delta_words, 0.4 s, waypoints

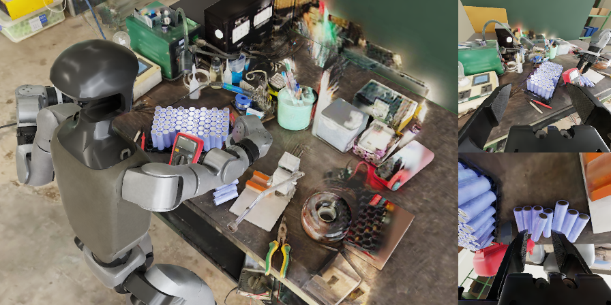R -12 971 773, -34 94 8, 40 22 -89, 33. L -334 813 893, 87 25 42, 44 -3 -90, 82. Camera 1030, 0 76 64, 100 0 0

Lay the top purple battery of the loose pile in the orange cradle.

R down 2 cw 1 tipright 1 close 7
